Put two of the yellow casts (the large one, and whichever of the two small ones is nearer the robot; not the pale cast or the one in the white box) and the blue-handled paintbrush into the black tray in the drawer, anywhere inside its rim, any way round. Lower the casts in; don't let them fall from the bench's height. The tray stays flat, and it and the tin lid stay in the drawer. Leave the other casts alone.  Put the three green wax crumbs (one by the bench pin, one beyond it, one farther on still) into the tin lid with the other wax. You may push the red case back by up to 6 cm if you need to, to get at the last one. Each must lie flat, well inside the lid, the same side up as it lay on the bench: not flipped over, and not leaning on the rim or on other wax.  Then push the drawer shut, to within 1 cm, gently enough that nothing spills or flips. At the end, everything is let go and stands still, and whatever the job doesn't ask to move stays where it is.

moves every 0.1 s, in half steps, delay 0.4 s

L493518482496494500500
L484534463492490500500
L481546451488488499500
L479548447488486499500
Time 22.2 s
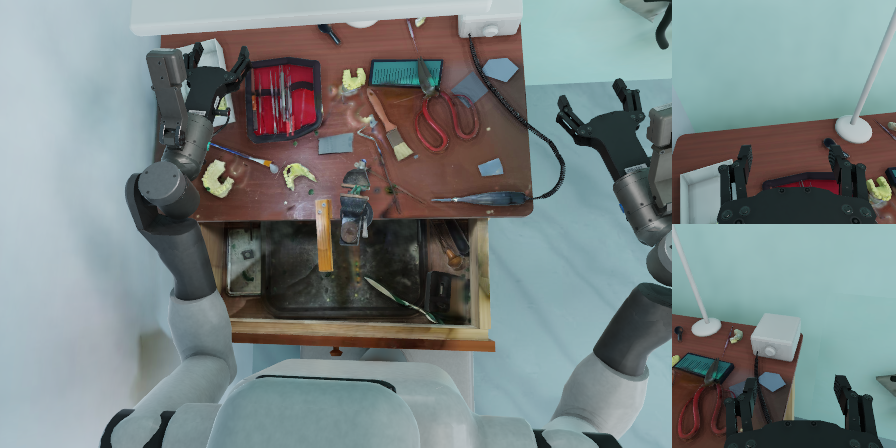C578 R564690328475525593597500526072e561715202 L425691354515527595599499485072e415717222

L481548449488486499500
L479548449488486499500e501502444
L479548447488486499500e497500442
L483548447488488501500
L485548447488486499500
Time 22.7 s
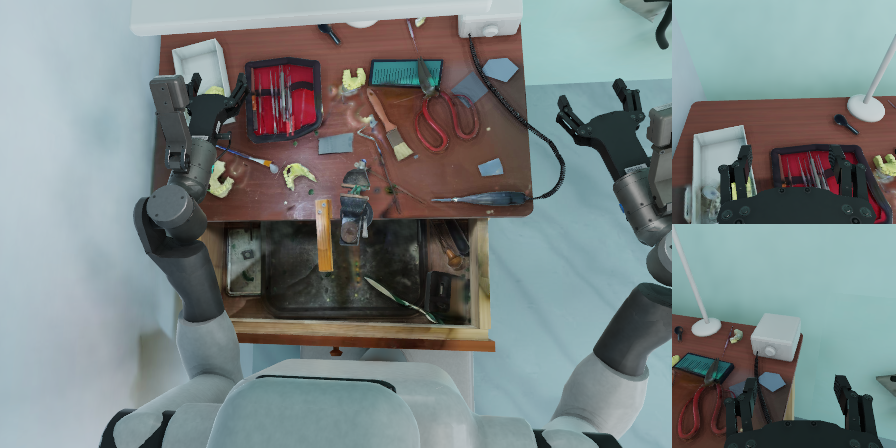C578 R564690328475525593597500526072e561715202 L421700344506534594600498494072e418719213

L483550447488486499500
L485550447488488499500e499492444
L481548447490486499500e491488445
L481546447490486501500
L485544451488488499500
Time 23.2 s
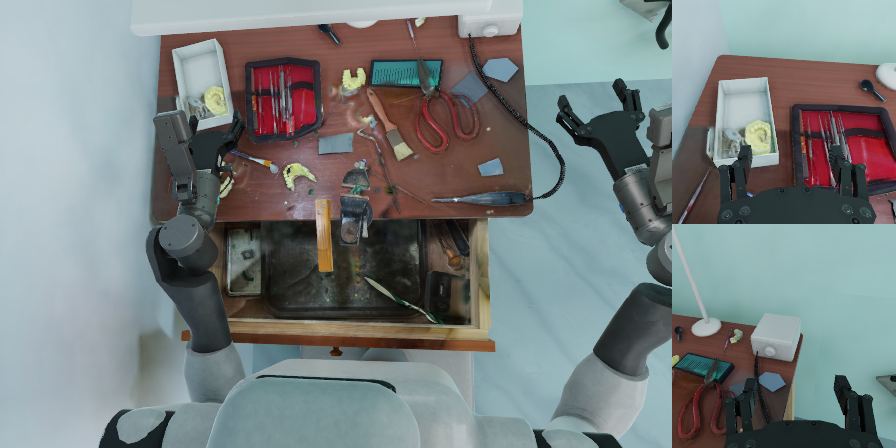C578 R564690328475525593597500526072e561715202 L415712331494544590600498508072e421719200

L492528470492494500500
L491522475494494500500e481492477
L487522475494492500500e475490477
L491520475496496502500
L495516480496496500500
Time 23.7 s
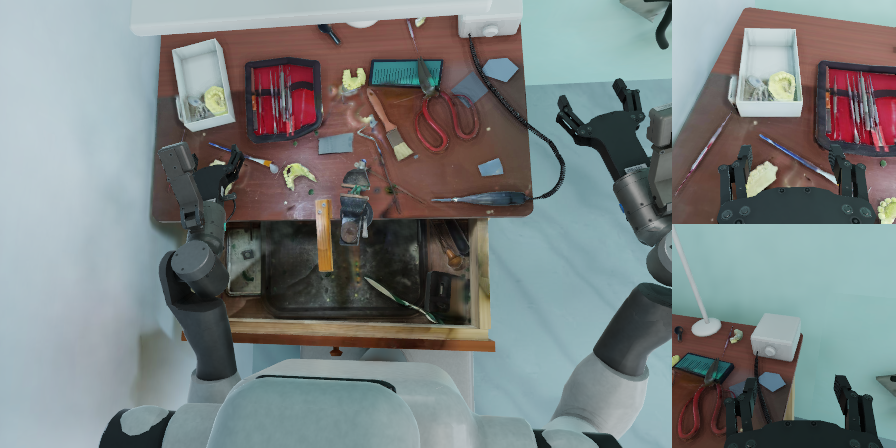C578 R564690328475525593597500526072e561715202 L411723319484552584598499519072e422716188

L497514484
L497510488498496500500e480494491
L497510488e472494491
L499510490498498502500
L497510488
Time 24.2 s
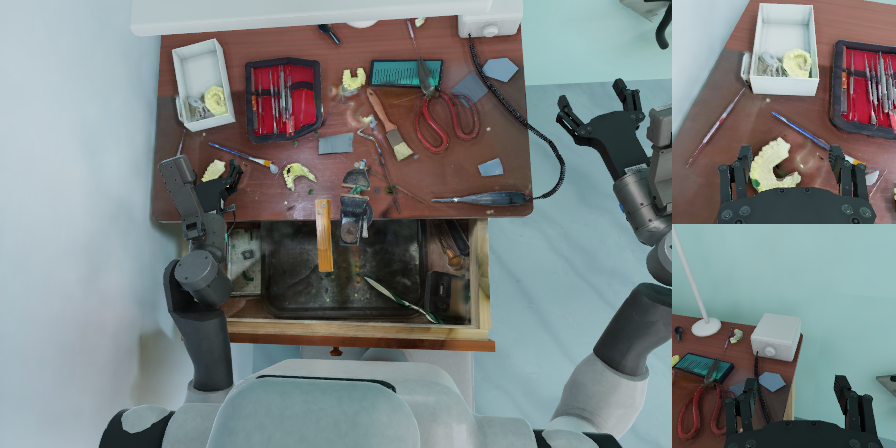C578 R564690328475525593597500526072e561715202 L408728313480555581597499524072e420714183

L499508490496498500500
L498506494e484498499
Le482498501
hold
hold
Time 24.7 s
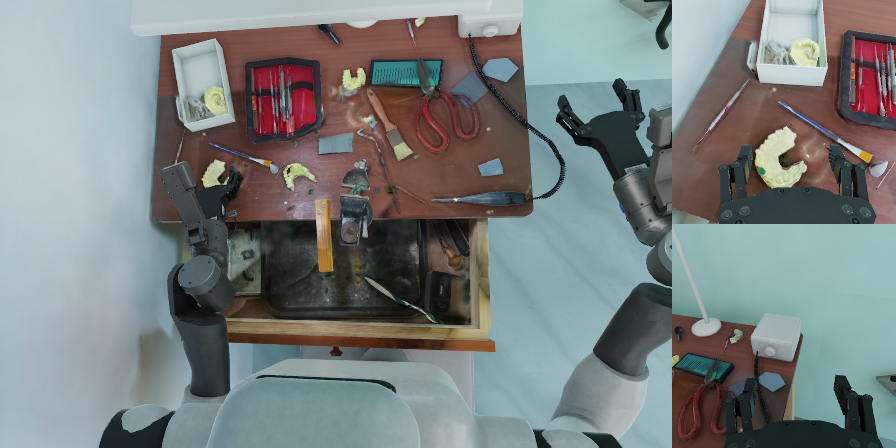C578 R564690328475525593597500526072e561715202 L407731310478557579596500527072e417713181

hold
L496508504496504498500
L492520506492506498500
L486528507492506500500
L488534507492506498500
L490532503494504500500e470496504
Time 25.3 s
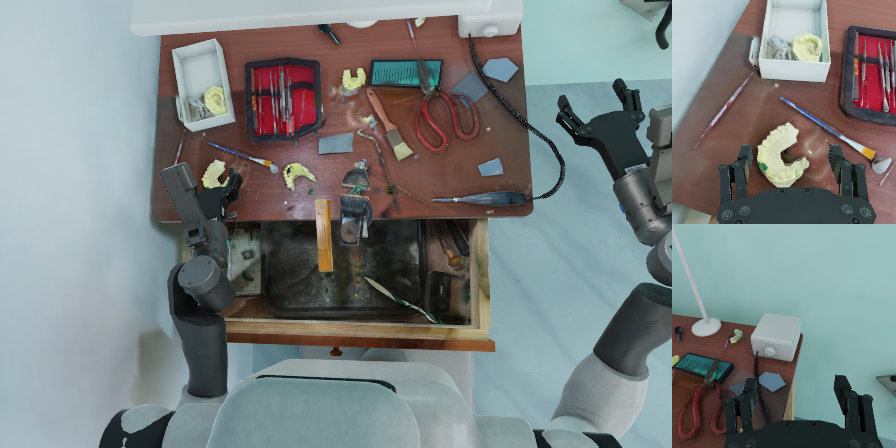C578 R564690328475525593597500526072e561715202 L407732310478558578596500527072e415713181

L494526500e474494499
L498526498
L500530496
L500518498500500500473
L500508498500500500473
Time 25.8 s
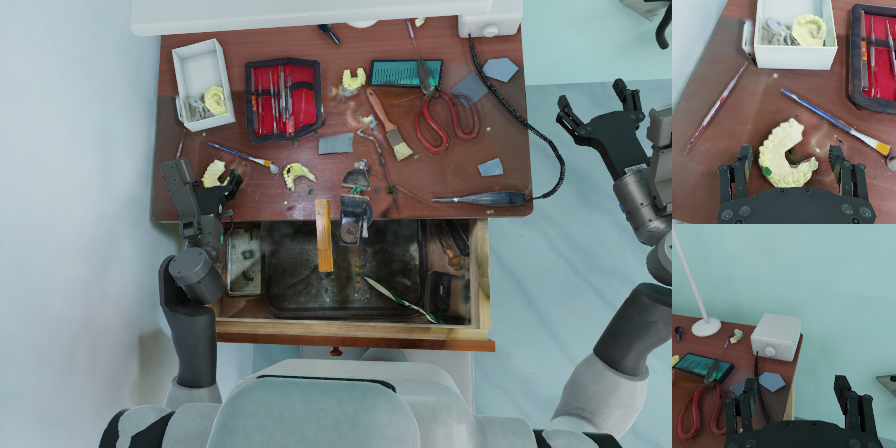C578 R564690328475525593597500526072e561715202 L405738312483562576597500522072e410713183

L500504498498500500484
L500504498498500500489
L500504498498500500489
L500504498500500500489
L500488498
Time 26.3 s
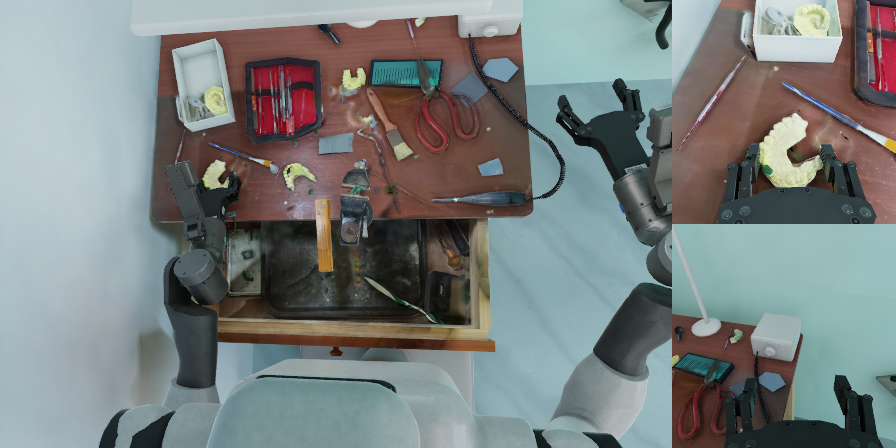C578 R564690328475525593597500526072e561715202 L405742312482562576597500522057e409712182

L500472498
L498458502
L498450506
L498466504
L498482504
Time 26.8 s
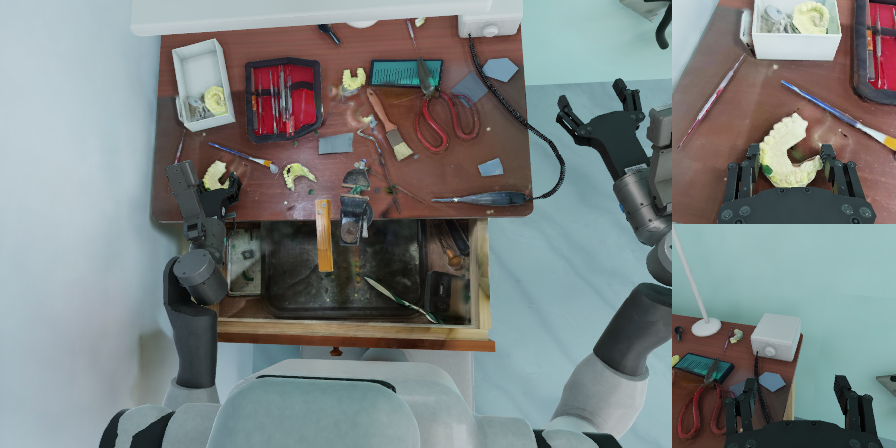C578 R564690328475525593597500526072e561715202 L405741311483563575598500522057e409712182

L498494502
L500494502
L500494502
L500496502e492500504
Le492500504
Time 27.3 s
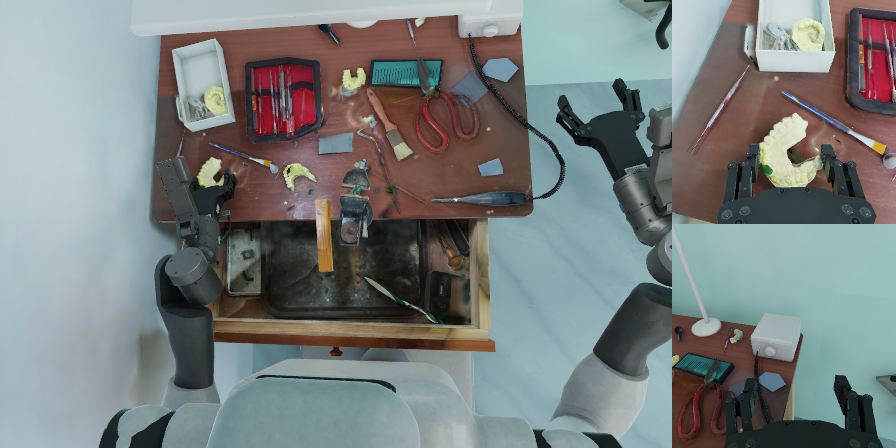C578 R564690328475525593597500526072e561715202 L405735311483563576598500522057e410713184

hold
hold
hold
hold
hold
hold
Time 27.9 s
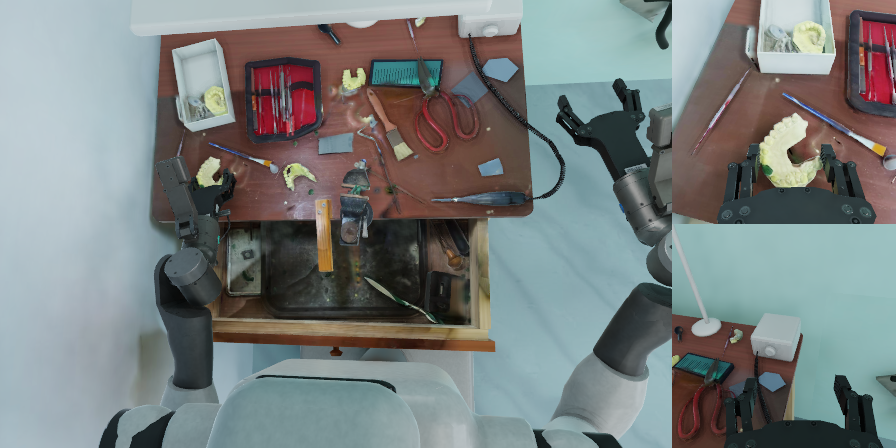C578 R564690328475525593597500526072e561715202 L405735311482563576597500522057e409712182

L511500477504498500490
L523502453508496502490
L534512434508496502490
L536512428508496502490
L536516428510496503490
L524514455
L511514481e468484492
Le470496506
hold
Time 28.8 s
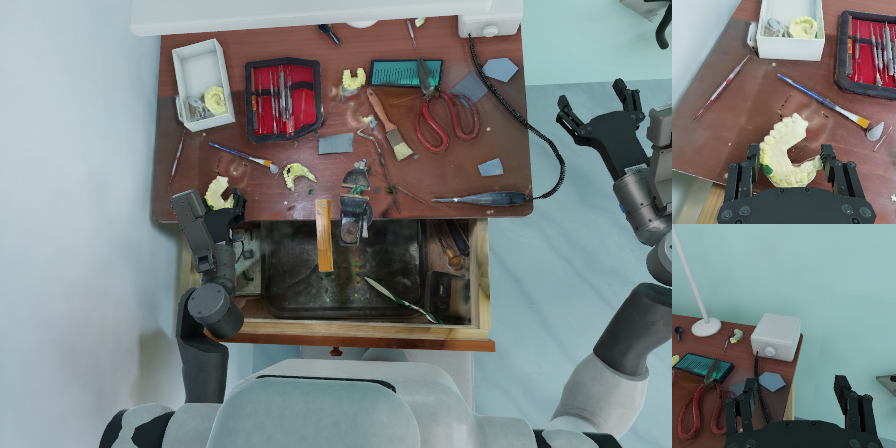C578 R564690328475525593597500526072e561715202 L411734300478554581596500526057e409705169

hold
hold
hold
hold
L509502486508500502490
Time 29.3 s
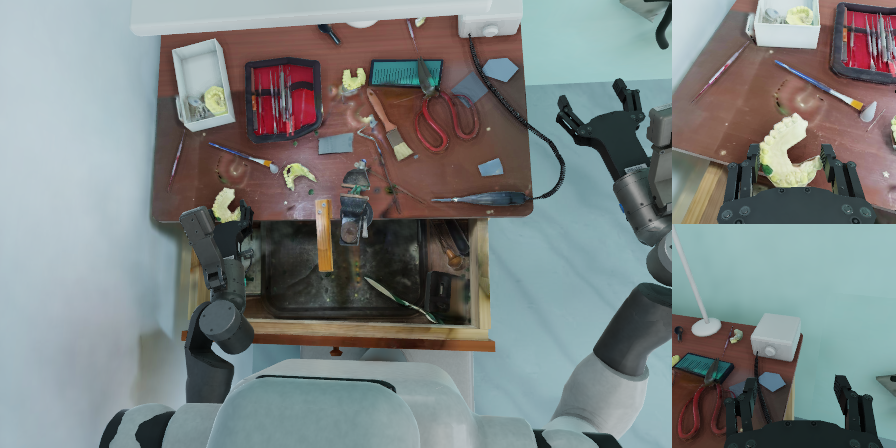C578 R564690328475525593597500526072e561715202 L413736296477553582596500527057e406700163

L515506473518500505490
L529520447514500505490
L538520434510500505490
L538518434508500502490
L537532438498500498490
L537544442488502497490
L533538452488502497490
L525552473482500495490
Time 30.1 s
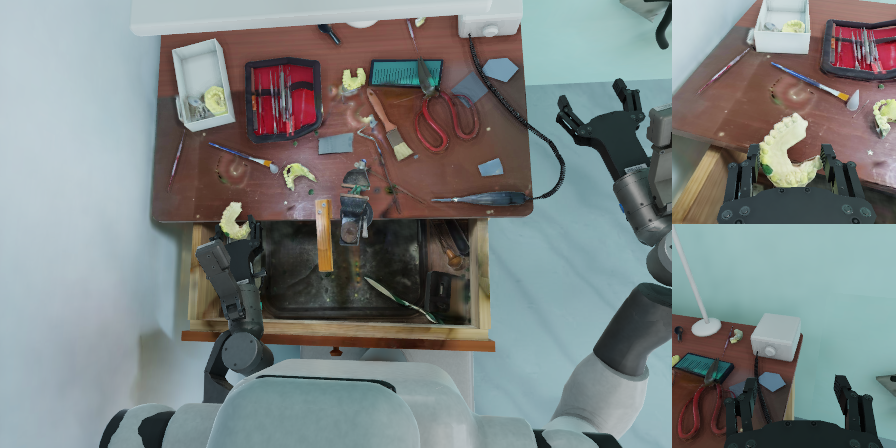C578 R564690328475525593597500526072e561715202 L418735287474539588596500528057e405692156

L523568491474500493490
L516556503478500493490
L515552515482502495490
L515560523478504495490
L515556527480502495490
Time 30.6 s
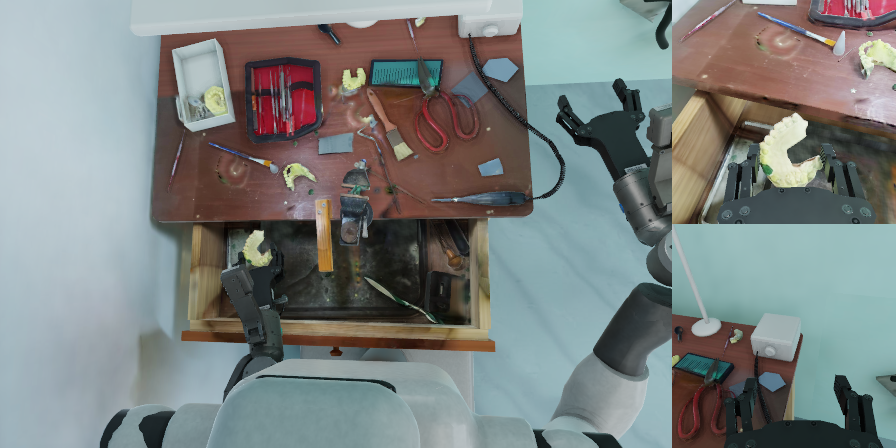C578 R564690328475525593597500526072e561715202 L426746276477550584596501527057e407688152

L510548541486502497490
L511548551488504497490
L509544557490504497490
L504524536
L501524524e490518530
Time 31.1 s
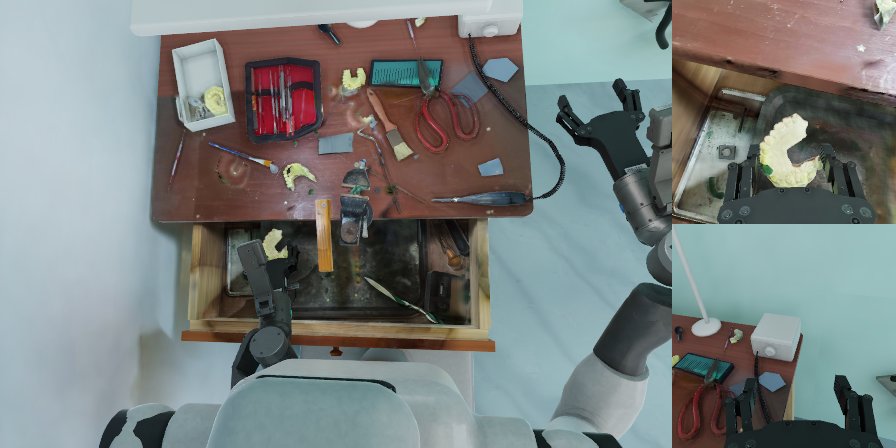C578 R564690328475525593597500526072e561715202 L431763281482567572597501524057e413699160

L503536518498502500490e486516529
L503536520
L503528516
L504524508
L502522502
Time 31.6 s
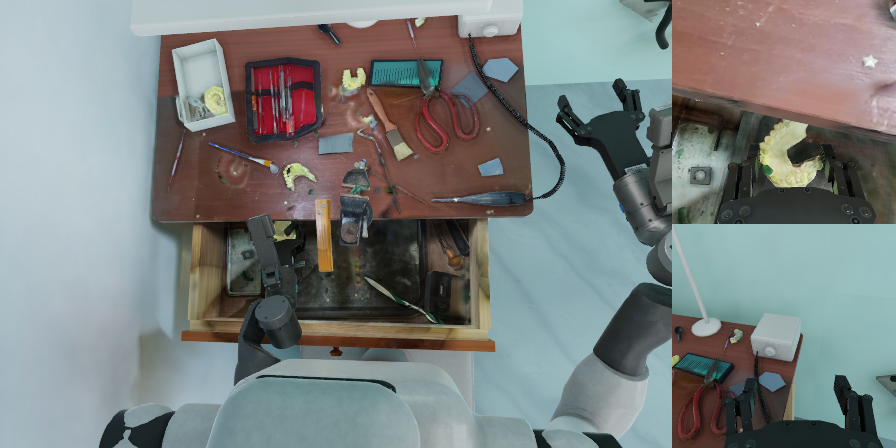C578 R564690328475525593597500526072e561715202 L433770289484570569598500522057e415707170

L502520500e487502509
L502518502502500500490e485502509
L500516502
L500516500
L500514502
